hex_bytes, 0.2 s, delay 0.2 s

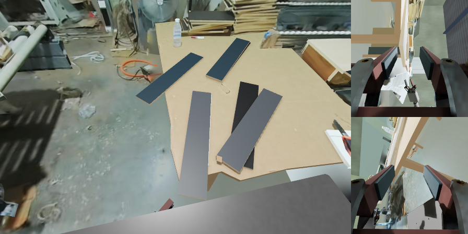R 476 681 136, -44 31 84, 50 86 -6, 51. L -19 672 130, 66 0 75, 0 -100 0, 40. Base. Head -12 52. Camera 696, 0 78 62, 100 0 0

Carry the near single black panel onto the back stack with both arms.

5646BE8A990F84890E5ED8008008008008008007C5800800800800800
